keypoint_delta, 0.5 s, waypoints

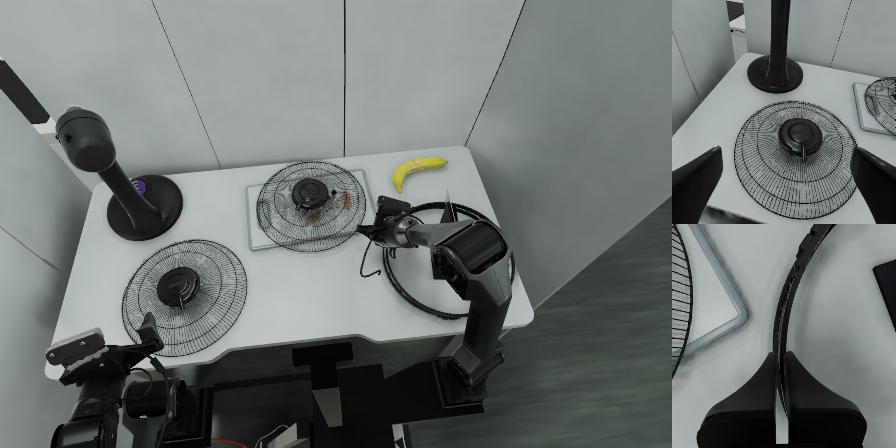R 116 891 511, 13 90 42, 95 0 -31, 4. L -405 686 209, -27 49 83, 94 -7 34, 100. Camera 940, -2 85 53, 100 2 0

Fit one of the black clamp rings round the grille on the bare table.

R499488501509500499501499502 L500500500
